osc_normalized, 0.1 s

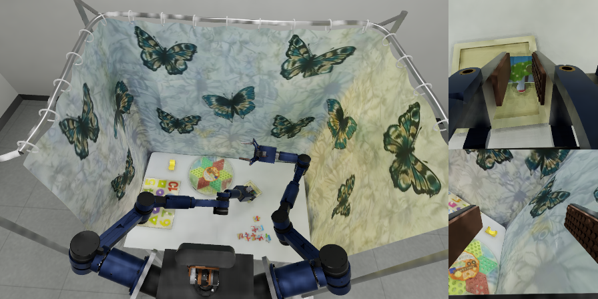R 586 -105 325, 11 99 -2, 75 -7 66, 75. L 487 -205 36, 40 -54 -74, -81 -59 -1, 21. Camera -146 -44 1390, 57 2 -82, 6 -100 2

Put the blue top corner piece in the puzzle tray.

[0.000, 0.000, 0.000, 0.000, 0.000, 0.000, -1.00, 0.044, 0.020, -0.005, 0.000, 0.001, 0.024, 0.52]
